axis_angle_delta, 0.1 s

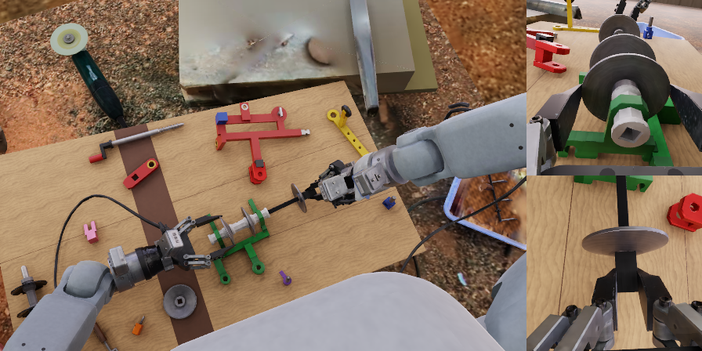R 354 -197 171, 23 55 -80, 94 8 32, 17. L 337 7 176, 6 -98 -17, -99 -8 11, 71. Camera 101 9 1213, 30 -11 -95, -35 -94 0

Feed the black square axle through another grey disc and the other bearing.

right position: -0.1 1.7 0.4; rotation: 0.59 0.56 0.59 1.9; gripper: 0.0
left position: -0.2 0.0 -0.3; rotation: 0.72 0.67 -0.19 0.4; gripper: 3.1
